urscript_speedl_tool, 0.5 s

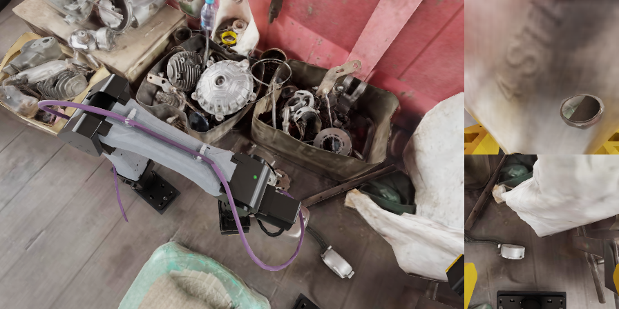R 381 419 -41, 29 88 38, 78 1 -62, 93. L -5 622 110, -11 99 -1, 8 0 -100, 55. Camera 772, 0 92 39, 100 0 0

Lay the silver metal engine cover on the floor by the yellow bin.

speedl(in_tool([0.000, 0.000, 0.000, 0.00, 0.00, 0.00]), a=5) # right
rq_move(0) # right
speedl(in_tool([-0.039, -0.110, -0.036, -0.01, 0.09, -0.10]), a=5) # left
rq_move(212) # left
